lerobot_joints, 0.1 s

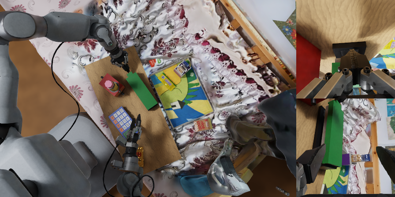R joints -8 20 -80 131 -12 -23 21, 361 -29 247, 69 64 -35, 47 -2 88, 73. L joints 144 47 -65 -76 119 19 -45, 471 184 139, -5 -66 -75, 100 -8 0, 0. Camera 438 -45 1390, 2 5 -100, 78 -63 -1
{"right_j1.pos": -8.1, "right_j2.pos": 20.4, "right_j3.pos": -79.8, "right_j4.pos": 131.3, "right_j5.pos": -12.3, "right_j6.pos": -23.3, "right_j7.pos": 20.7, "right_grip.pos": 72, "left_j1.pos": 144.1, "left_j2.pos": 46.6, "left_j3.pos": -64.8, "left_j4.pos": -75.6, "left_j5.pos": 118.6, "left_j6.pos": 18.9, "left_j7.pos": -44.6, "left_grip.pos": 0}

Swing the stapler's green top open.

{"right_j1.pos": -8.1, "right_j2.pos": 20.4, "right_j3.pos": -79.8, "right_j4.pos": 131.3, "right_j5.pos": -12.3, "right_j6.pos": -23.3, "right_j7.pos": 20.7, "right_grip.pos": 71, "left_j1.pos": 145.0, "left_j2.pos": 47.6, "left_j3.pos": -65.1, "left_j4.pos": -76.1, "left_j5.pos": 118.5, "left_j6.pos": 18.3, "left_j7.pos": -43.1, "left_grip.pos": 0}
